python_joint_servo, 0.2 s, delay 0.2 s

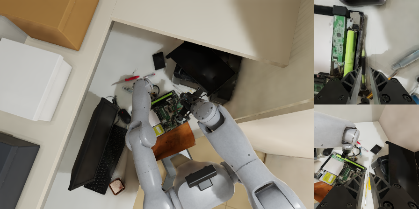R joints -76 102 101 -129 165 24 17, 378 -102 419, 58 6 -81, 43 -87 24, 7. L joints 4 -97 61 -32 109 -33 60, 515 58 37, -8 6 -99, 98 20 -7, 15. Camera 245 88 1309, 16 -7 -98, -42 -91 0
right.servo_j([-1.322, 1.786, 1.767, -2.247, 2.888, 0.414, 0.294])
right.gripper.move(0.007)
left.servo_j([0.064, -1.700, 1.061, -0.559, 1.903, -0.574, 1.048])
left.gripper.move(0.015)

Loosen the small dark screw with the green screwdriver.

left.servo_j([0.092, -1.706, 1.066, -0.531, 1.906, -0.566, 1.046])
left.gripper.move(0.016)
